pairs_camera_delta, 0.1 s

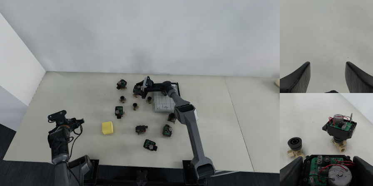R -22 -31 1080, -90 4 44, 23 -81 54, 64. L -375 159 810, -26 -8 96, 92 -34 22, 45. Camera 937, 0 -54 -84

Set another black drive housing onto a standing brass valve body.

R: position x=+0 y=+3 z=+1 rotation rx=+0.0 ry=-0.2 rz=-0.5 grip=-14 | L: position x=+0 y=+0 z=+0 rotation rx=+0.0 ry=+0.1 rz=-0.1 grip=+1
